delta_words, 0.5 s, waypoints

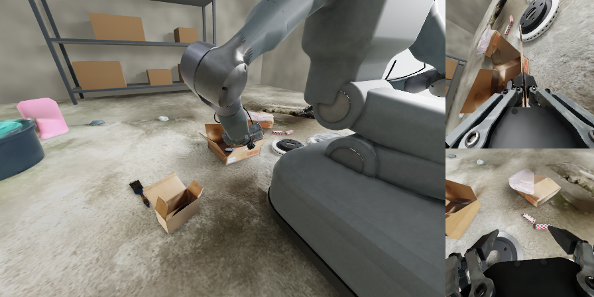R 534 349 1136, -50 62 60, 75 -3 66, 101. L 167 423 827, 38 55 74, 39 64 -67, 5. Camera 569, 0 48 88, 100 0 0

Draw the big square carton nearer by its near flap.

L right 23 up 7 near 53 tipnear 2 cw 4 tipright 2 close 5
